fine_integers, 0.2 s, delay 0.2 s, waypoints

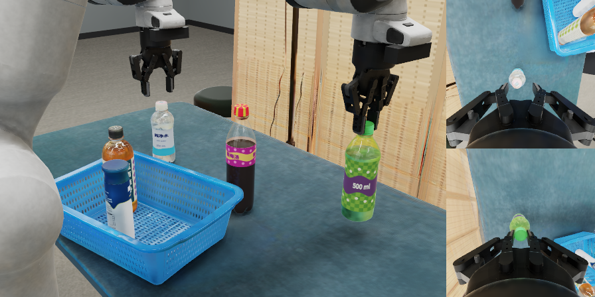R 660 -232 243, 0 0 -100, -100 2 0, 29. L 530 299 205, -2 -3 -100, -100 0 2, 58. Camera -86 -758 569, 56 72 -40, 79 -61 0
65976,-23151,24295,-21935,22484,59,2860,52975,29869,20506,21967,-21900,110,5786

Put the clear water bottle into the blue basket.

65933,-23227,24232,-21913,22536,98,22,53964,30270,19332,22051,-22192,-102,5771
